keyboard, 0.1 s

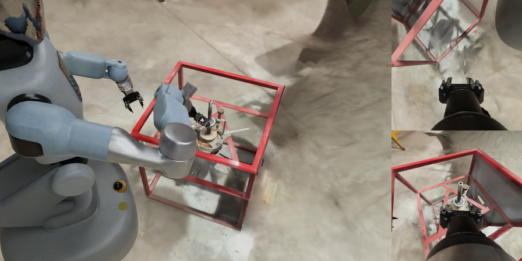R 33 986 913, 43 81 39, 67 0 -75, 72. L -323 1218 1207, 17 98 8, -88 19 -45, 57. Camera 1469, 0 76 65, 100 0 0

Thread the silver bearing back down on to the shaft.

R> a14 r14 s12 z7
